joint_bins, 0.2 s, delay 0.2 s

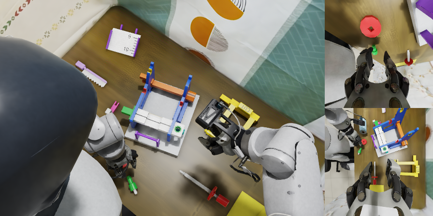R joints -28 -22 38 -107 8 -48 69, 361 -178 273, -4 68 -73, 99 -8 -14, 39. L joints 31 -64 4 -115 -129 28 65, 189 -20 66, -7 -27 -96, 87 -49 8, 27. Camera 113 -203 1105, 28 19 -94, 55 -83 0

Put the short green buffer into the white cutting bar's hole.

128 128 128 128 128 128 128 83 128 124 129 130 122 127 132 58
